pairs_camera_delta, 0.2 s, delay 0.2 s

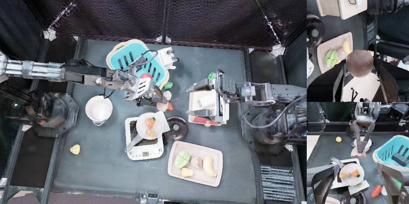R 115 -2 659, -91 8 41, 7 -94 34, 63. L 25 4 714, 80 33 50, 58 -19 -79, 41. Camera 923, 2 -34 -94

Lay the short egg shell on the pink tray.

R: position x=-1 y=+0 z=+8 rotation rx=+0.0 ry=+0.7 rz=+0.1 grip=+1 | L: position x=+18 y=-1 z=-16 rotation rx=-1.2 ry=+3.9 rz=-2.3 grip=-41
